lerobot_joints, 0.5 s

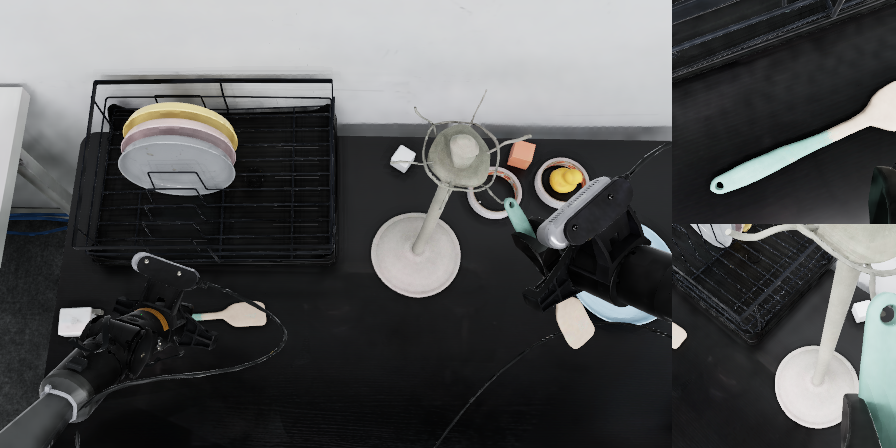R joints -12 83 -78 40 64 -60, 365 -242 396, 55 49 -68, 63 -77 -4, 18. L joints -18 99 -46 -1 19 2, 337 189 132, 34 -12 -93, -37 -93 -1, 0. Camera 159 -31 1052, 32 0 -95, -1 -100 0
{"right_j1.pos": -12.0, "right_j2.pos": 82.6, "right_j3.pos": -78.0, "right_j4.pos": 40.5, "right_j5.pos": 64.5, "right_j6.pos": -59.9, "right_grip.pos": 18, "left_j1.pos": -17.5, "left_j2.pos": 99.4, "left_j3.pos": -46.4, "left_j4.pos": -0.6, "left_j5.pos": 19.4, "left_j6.pos": 1.9, "left_grip.pos": 0}

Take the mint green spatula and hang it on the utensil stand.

{"right_j1.pos": -12.0, "right_j2.pos": 83.4, "right_j3.pos": -78.1, "right_j4.pos": 40.6, "right_j5.pos": 64.5, "right_j6.pos": -60.0, "right_grip.pos": 0, "left_j1.pos": -17.5, "left_j2.pos": 99.4, "left_j3.pos": -46.4, "left_j4.pos": -0.6, "left_j5.pos": 19.4, "left_j6.pos": 1.9, "left_grip.pos": 0}
